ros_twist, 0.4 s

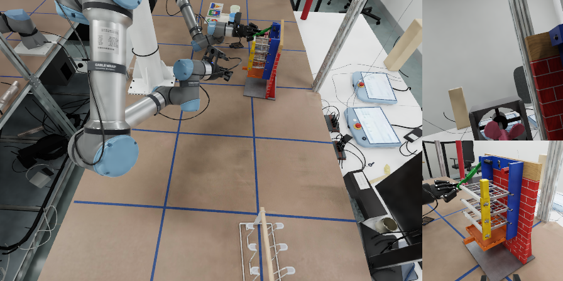R 440 -236 276, 58 65 -50, 74 -67 0, 32. L 640 198 225, 99 -13 0, -12 -97 -23, 18. Camera 403 -1124 972, -2 58 -82, 100 6 1

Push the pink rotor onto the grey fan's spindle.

right_twist: {linear: {x: 0.000, y: 0.000, z: 0.000}, angular: {x: 0.00, y: 0.00, z: 0.00}}
right_gripper: {position: 0.032}
left_twist: {linear: {x: 0.003, y: 0.000, z: -0.001}, angular: {x: 0.00, y: 0.05, z: -0.02}}
left_gripper: {position: 0.000}
